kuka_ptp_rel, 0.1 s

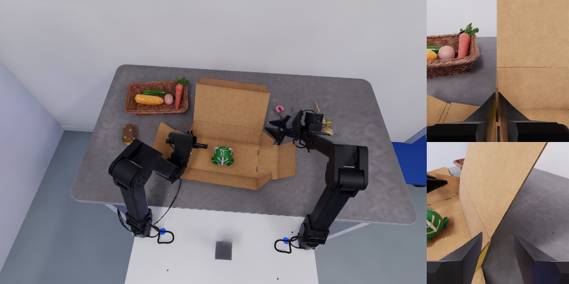R joints -2 106 59 7 -56 -29, 436 -170 102, 44 81 -38, 85 -51 -11, 40. L joints -29 102 28 56 -21 -6, 398 165 70, 95 -9 -31, -9 -100 0, 3. Camera -160 45 957, 50 2 -86, 7 -100 2

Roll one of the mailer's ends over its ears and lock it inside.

R: PTP_REL {A1 -0.59, A2 3.44, A3 5.18, A4 -6.77, A5 -3.56, A6 -2.97}
R: GRIP(45.5)
L: GRIP(0.0)
